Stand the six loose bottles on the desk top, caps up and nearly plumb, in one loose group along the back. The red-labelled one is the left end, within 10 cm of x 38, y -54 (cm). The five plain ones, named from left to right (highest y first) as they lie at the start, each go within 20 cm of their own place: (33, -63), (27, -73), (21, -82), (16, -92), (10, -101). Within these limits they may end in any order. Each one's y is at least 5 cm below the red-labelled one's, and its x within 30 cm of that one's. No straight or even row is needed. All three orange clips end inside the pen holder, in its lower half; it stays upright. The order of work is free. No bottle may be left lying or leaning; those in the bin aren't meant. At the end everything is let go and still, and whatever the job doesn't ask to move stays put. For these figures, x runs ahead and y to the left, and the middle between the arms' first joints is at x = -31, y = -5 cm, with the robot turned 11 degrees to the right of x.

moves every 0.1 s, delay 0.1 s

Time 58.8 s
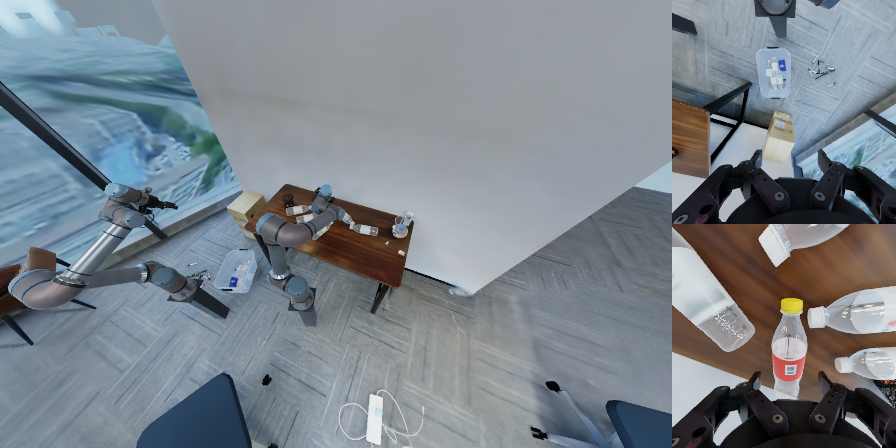C550 R479760528491585552402500482088 L233716470504588548400502505087

hold
hold
hold
hold
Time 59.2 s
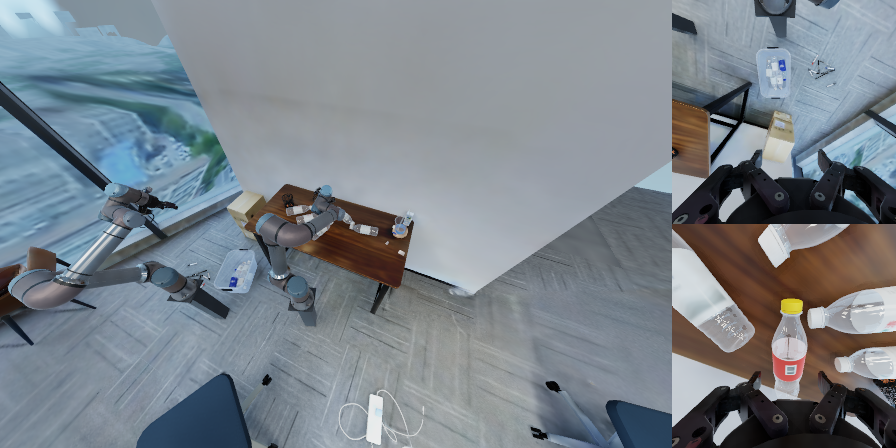C550 R479760528491585553402500482088 L233716470504588548400502505087

hold
R500506500
R500511500
R500516500
R500519500
R500520500
R500519500
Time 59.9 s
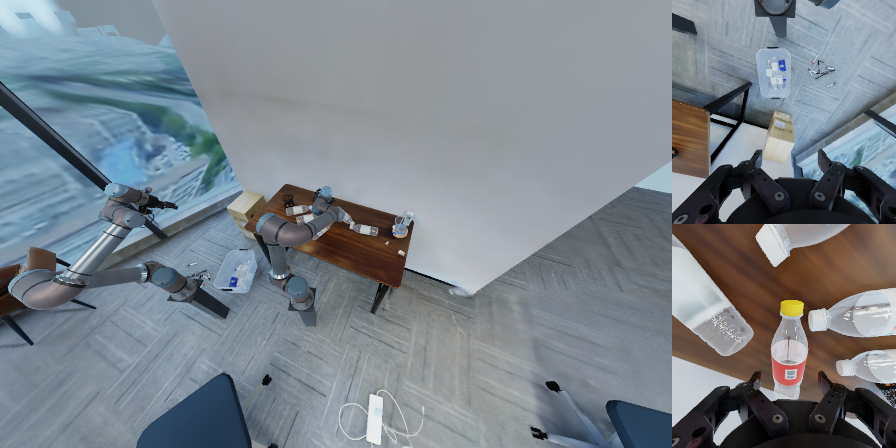C550 R479764528491585553402500482088 L233716470504588548400502505087

R500516500
R500514500
R500513500
R500513500
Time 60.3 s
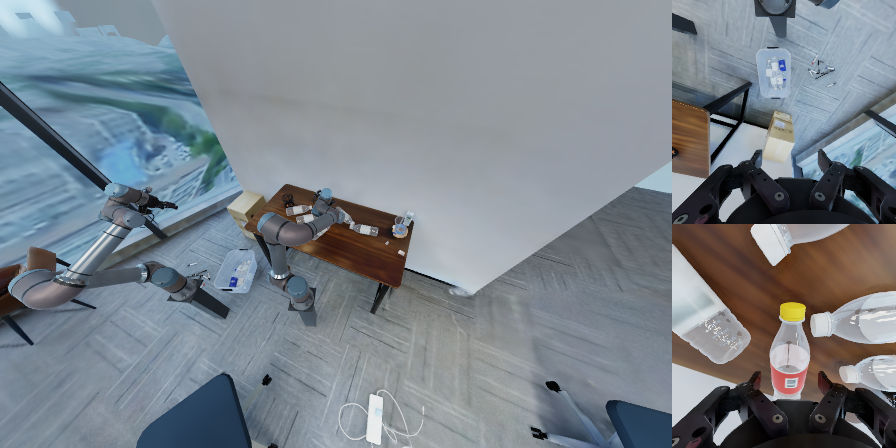C550 R479767528491585553402500482088 L233716470504588548400502505087

R500513500
R500512500
R500511501
R500510501
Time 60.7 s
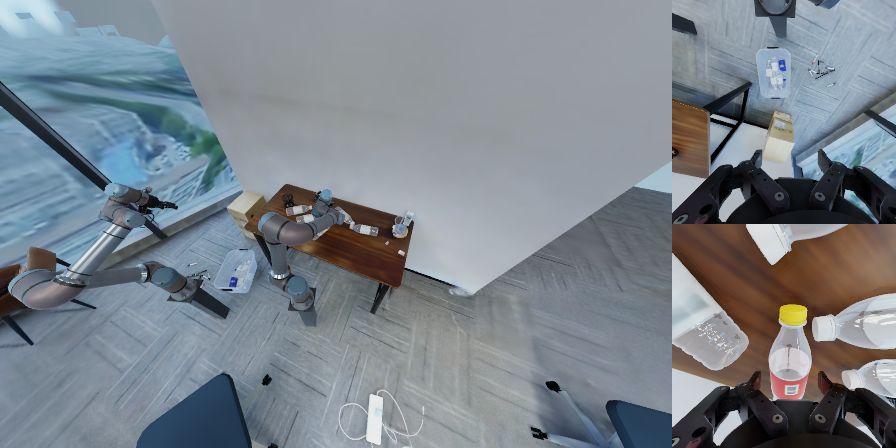C550 R479769528491585553402500482088 L233716470504588548400502505087

R500509500
R500509500
R500508500
R500508500
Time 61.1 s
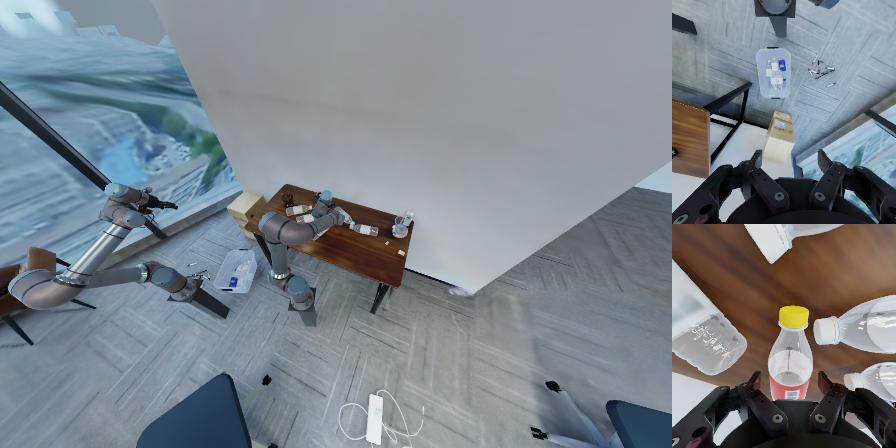C550 R479771528491585553402500482088 L233716470504588548400502505087

R500507500
R500507500
R500506500
R500506500
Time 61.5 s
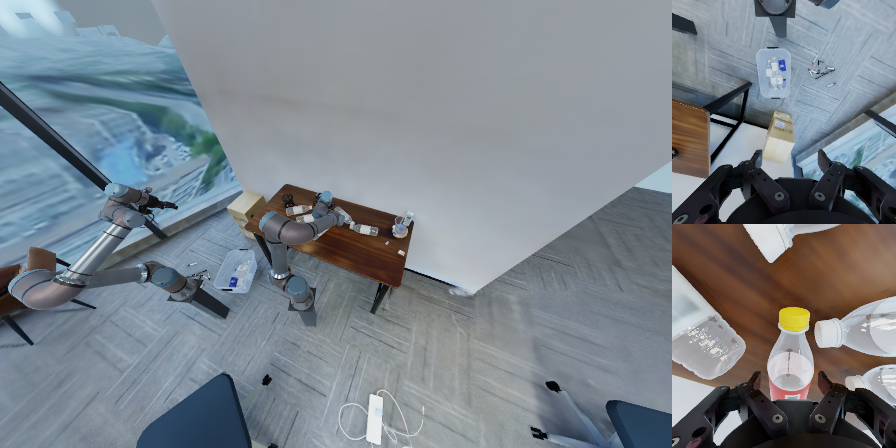C550 R479772528491585553402500482088 L233716470504588548400502505087

R500506500
R500506500
R500506500
R500506500
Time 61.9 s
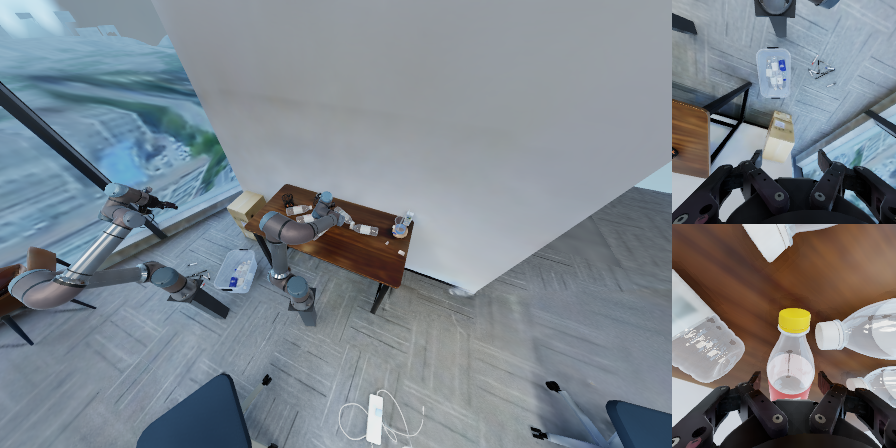C550 R479773528491585553402500482088 L233716470504588548400502505087

R500506500
R500506500
R500505500499501500460
R500504500499501500460
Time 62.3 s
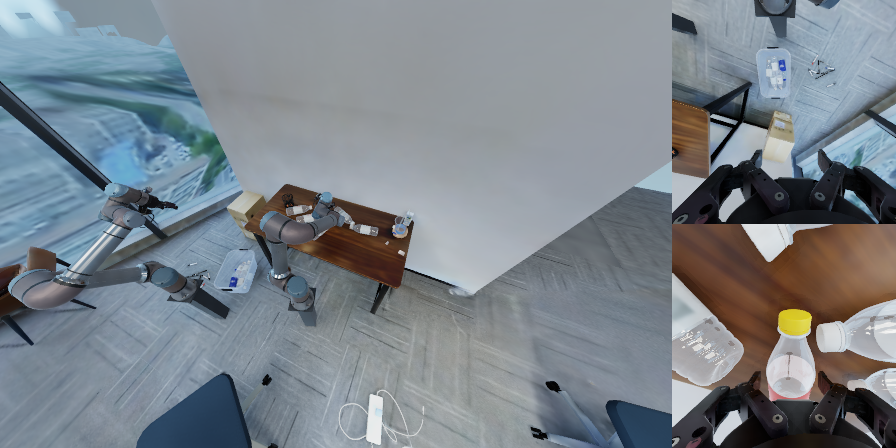C550 R479774528491585553402500482088 L233716470504588548400502505087

R500503500499500500460
R500502500
R500502501500500500460
R500502501500500500460
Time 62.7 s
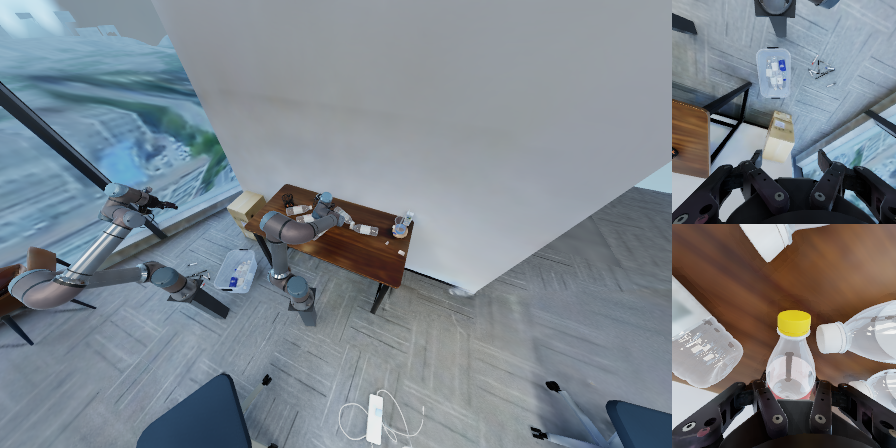C550 R479774528491585552402500483062 L233716470504588548400502505087

R500502500500500500460
R500502500500500500460
hold
hold
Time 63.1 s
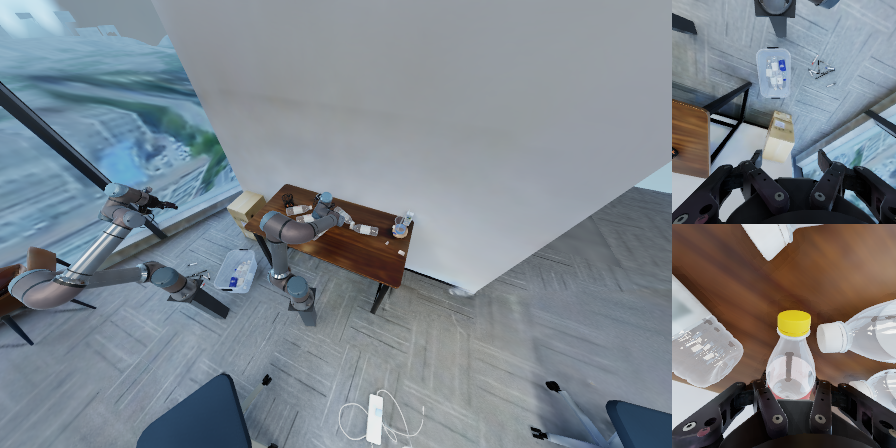C550 R479774528491585553402500483062 L233716470504588548400502505087

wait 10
R500494500
R500486500
R490476506495505505490
R481467512491511510490
R473462518487516514490
R467462522485519517490
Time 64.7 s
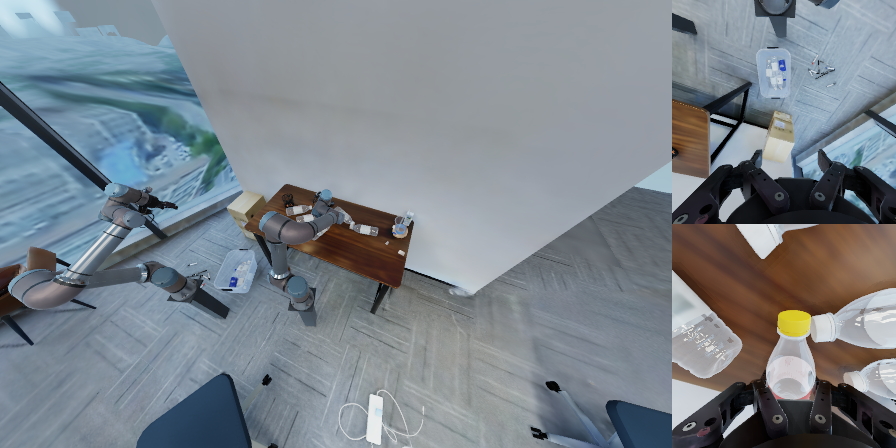C550 R476769530489587549401495488062 L233716470504588548400502505087

R464465523483521518490
R463467524482522519490
R464469523482522519490
R465470522482522519490
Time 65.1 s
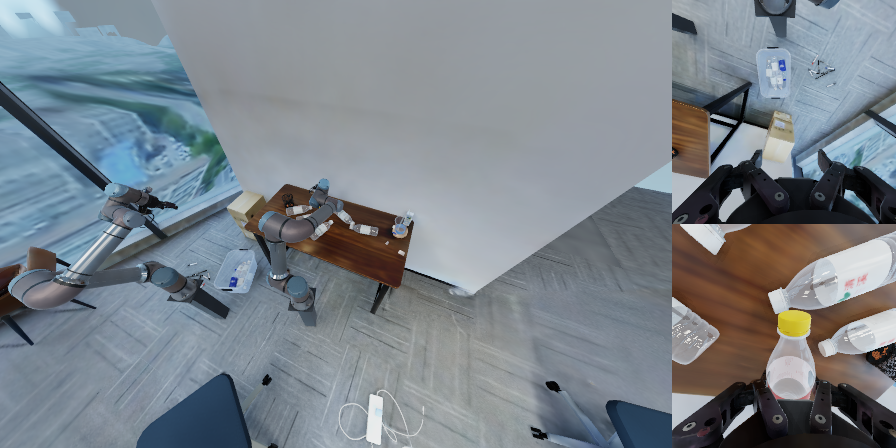C550 R467760536482591537403477510062 L233716470504588548400502505087

R467472521482522519490
R468473520482522519490
R470475519482522519490
R472477517482523519490
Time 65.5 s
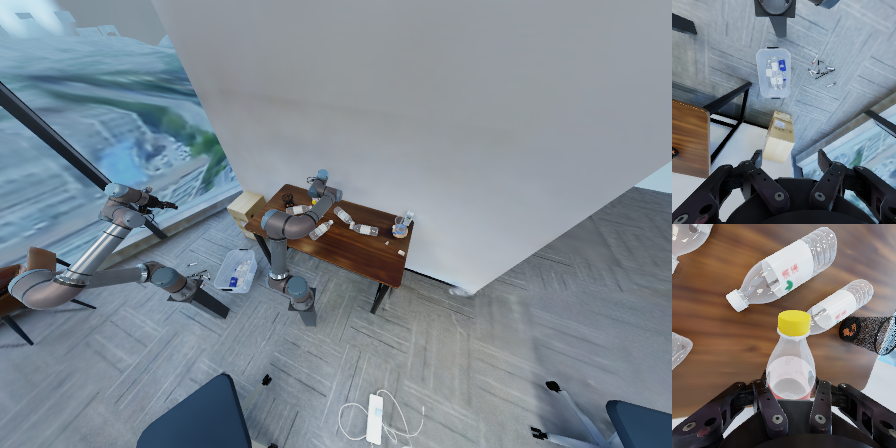C550 R460754540475593528410467529062 L233716470504588548400502505087

R474478516481523520490
R475480515481523520490
R477481514481522520490
R479483513482522520490
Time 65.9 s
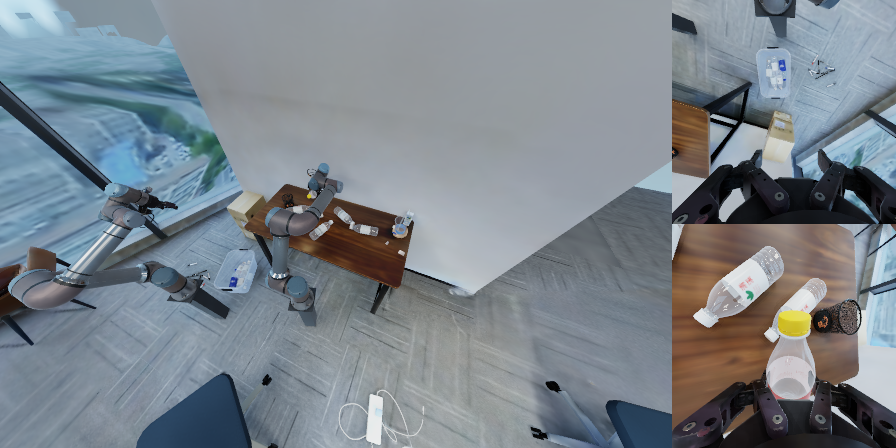C550 R454749544464591519424459550062 L233716470504588548400502505087

R481485512482522519490
R483486511482522519490
R486488509482523519490
R488489508482523520490
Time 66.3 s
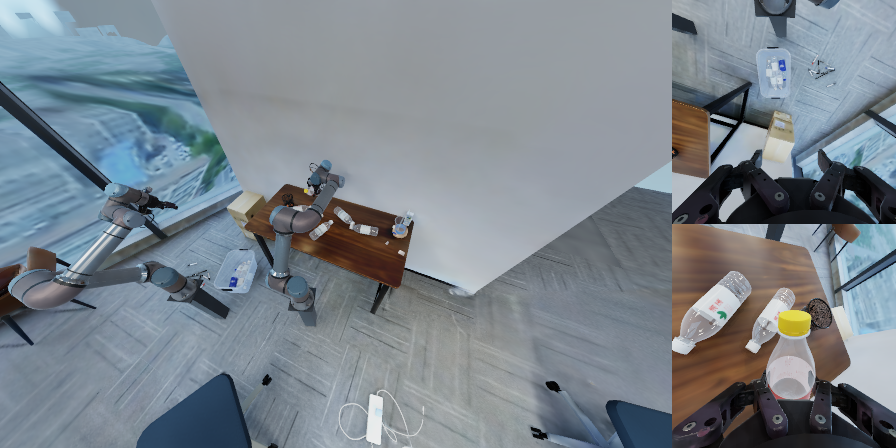C550 R449746547453587513441458569062 L233716470504588548400502505087

R490490507482523520490
R492492506482523520490
R490494507482522520490
R488495509481522520490
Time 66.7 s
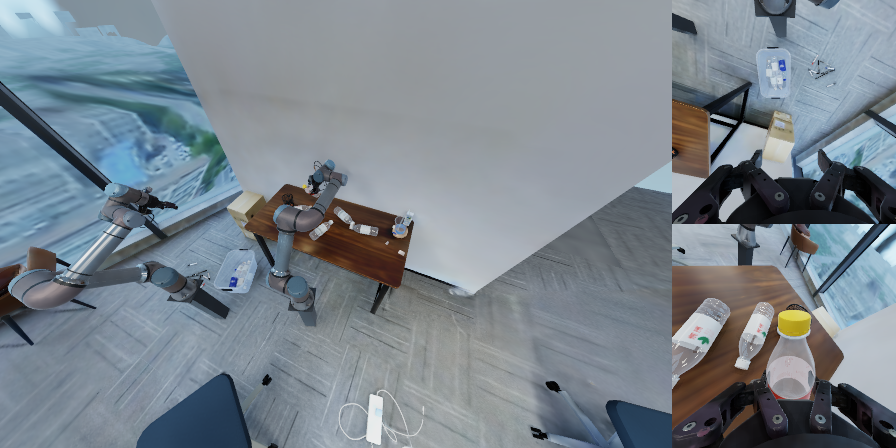C550 R446744548441580511463462585062 L233716470504588548400502505087

R486497510481522520490
R485497511482522519490
R489498509486517515490
R489499509487517514490
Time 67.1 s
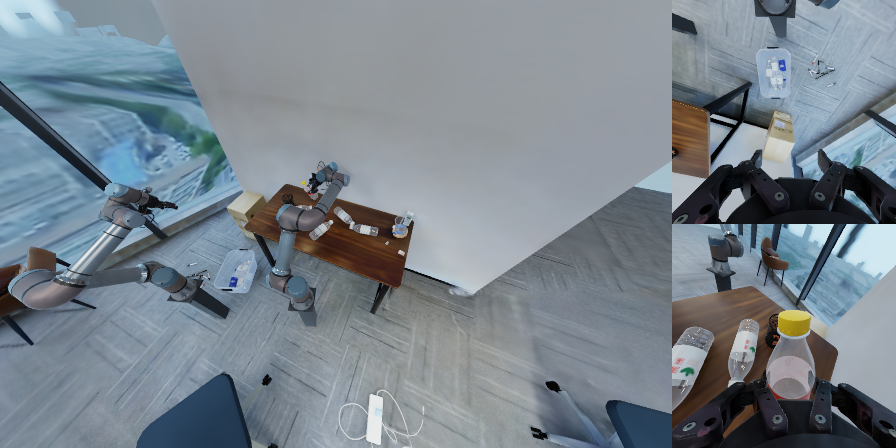C550 R443743550431572510484471595062 L233716470504588548400502505087

R489499509487516514490
R490500508489514512490
R490500508488514512490
R490500508489513512490
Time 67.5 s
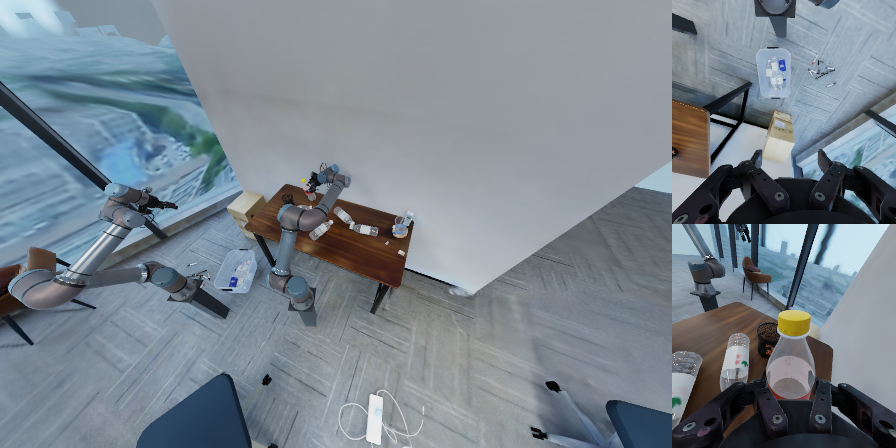C550 R440743552425565512499480598062 L233716470504588548400502505087

R491500508489513512490
R493500506491511510490
R493500506492510509490
R494500505492510508490
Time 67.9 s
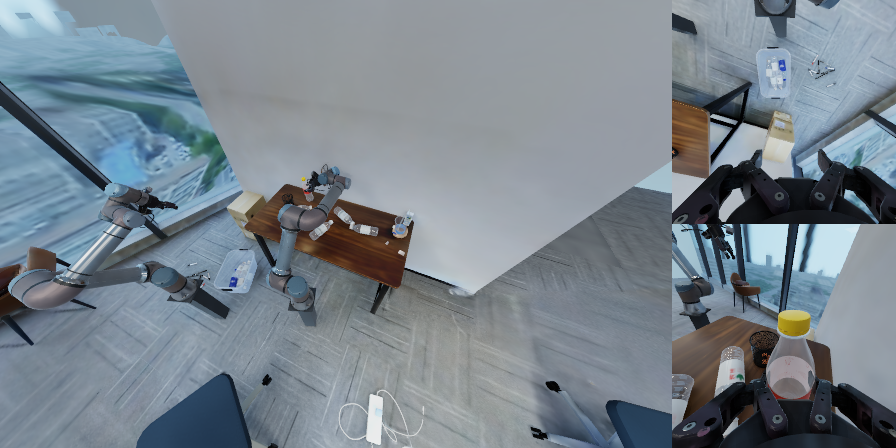C550 R438743554421559515510489599062 L233716470504588548400502505087

R494500505493509508490
R494499505493509508490
R494498504494508507490
R495497504495507506490
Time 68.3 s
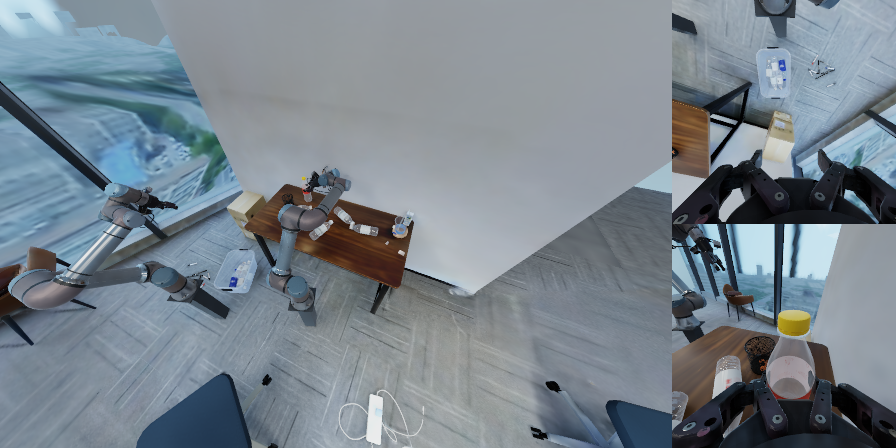C550 R436743555418555517518497598062 L233716470504588548400502505087

R497499503497505504490
R499500502498503502490
R500501501
R500501500
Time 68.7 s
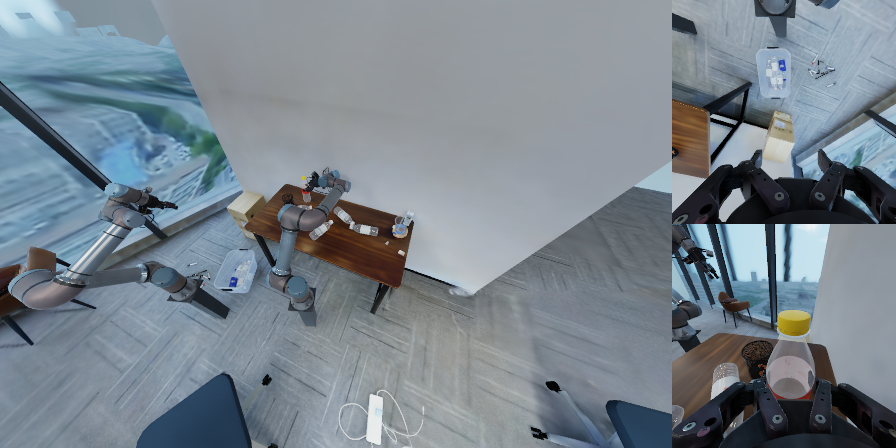C550 R435743556417553518522500598062 L233716470504588548400502505087

R500502500
R500502500
R500502500
R500503500
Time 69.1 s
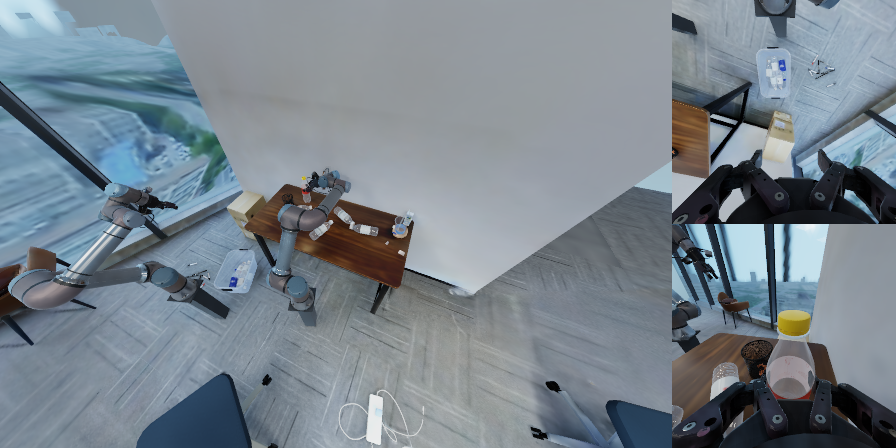C550 R435744556417553519522500598062 L233716470504588548400502505087

R500503500
R500503500
R500503500
R500503500
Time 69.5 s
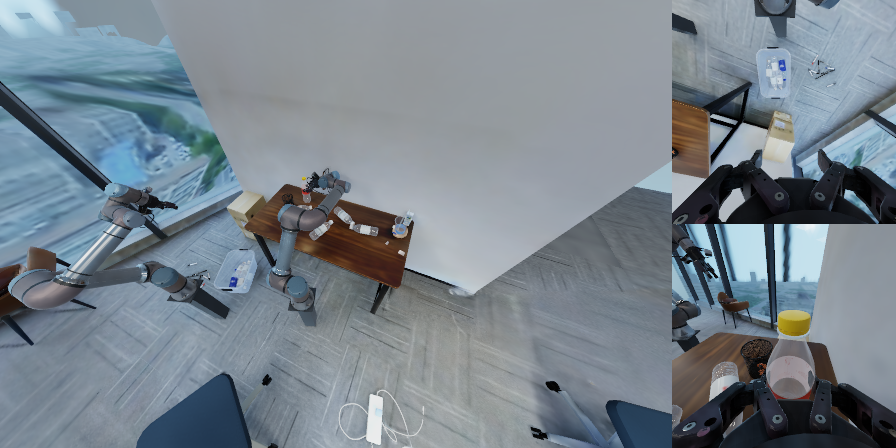C550 R435745556417553519522500598062 L233716470504588548400502505087

R500502500
hold
hold
hold
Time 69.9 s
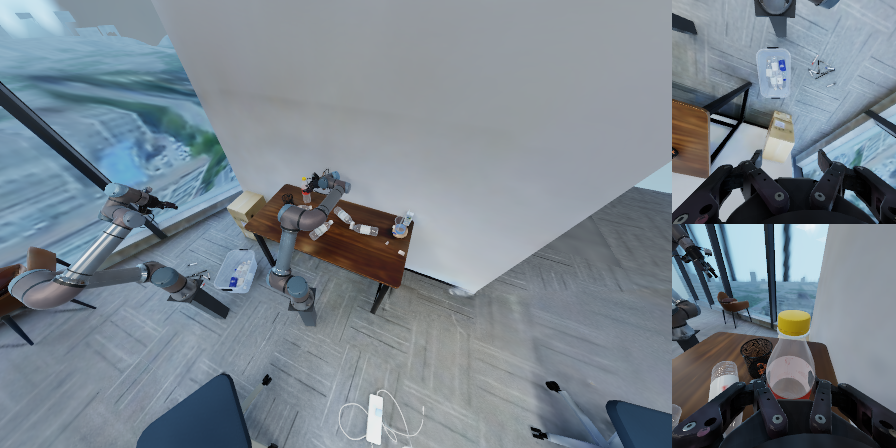C550 R435746556417553519522500597062 L233716470504588548400502505087

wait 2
R500499500500500500521
R500499500500500500521
R500499500500500500521
R500499500500500500521
